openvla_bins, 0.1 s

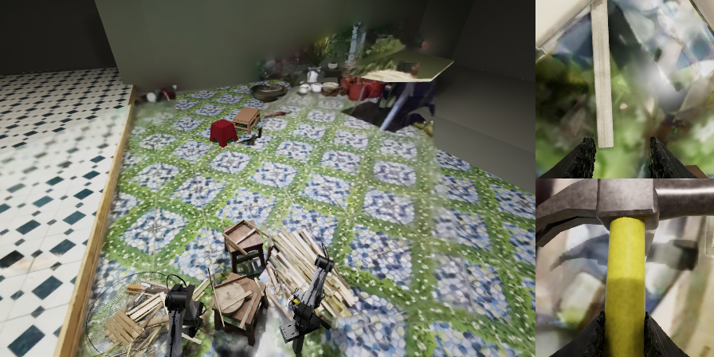R 214 823 1629, -35 49 80, 68 -46 58, 22. L -439 874 1463, -28 62 73, 38 -63 68, 35. Camera 1710, 0 -80 -61

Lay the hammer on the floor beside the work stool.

114 139 119 121 110 114 0 128 128 128 128 128 128 98
